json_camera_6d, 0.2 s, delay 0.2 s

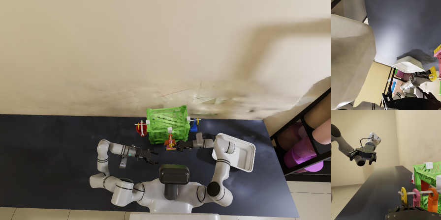R 63 257 1235, -98 11 17, 1 -79 61, 5. L -59 297 1073, 92 29 27, -4 -62 79, 63. Camera 1422, -1 -54 -84
{"right": {"position": [0.063, 0.257, 1.235], "rotation": [-0.199, -0.604, -0.772, 0.015, -0.789, 0.614], "gripper": 0.005}, "left": {"position": [-0.059, 0.297, 1.073], "rotation": [-0.395, 0.732, 0.555, -0.039, -0.617, 0.786], "gripper": 0.063}}

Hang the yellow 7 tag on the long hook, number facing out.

{"right": {"position": [0.061, 0.254, 1.240], "rotation": [-0.198, -0.603, -0.773, 0.014, -0.790, 0.613], "gripper": 0.000}, "left": {"position": [-0.058, 0.297, 1.073], "rotation": [-0.394, 0.732, 0.556, -0.039, -0.618, 0.786], "gripper": 0.064}}
